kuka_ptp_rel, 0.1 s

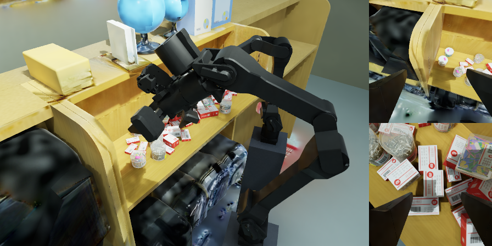R joints 12 93 57 -29 -7 -15, 355 -135 69, 39 21 -90, 48 -88 0, 70. L joints 3 65 86 -61 2 3, 297 241 345, 77 1 -64, 0 -100 -1, 86. Camera 35 667 697, 28 -75 -60, -94 -35 0

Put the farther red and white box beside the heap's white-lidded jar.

R: PTP_REL {A1 0.15, A2 0.21, A3 -0.16, A4 0.51, A5 -0.02, A6 0.13}
R: GRIP(50.5)
